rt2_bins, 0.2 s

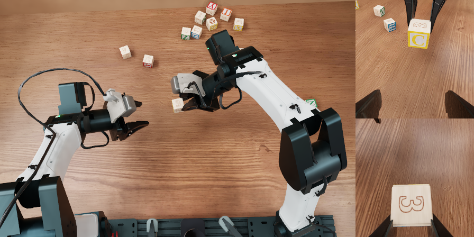R 334 15 131, -15 67 -72, 99 17 -5, 29. L 303 134 135, 28 -87 -41, -94 -33 6, 60. Camera 27 40 901, 32 -1 -95, -2 -100 0

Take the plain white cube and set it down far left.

0 126 136 129 129 127 134 207 129 125 127 128 128 125 90
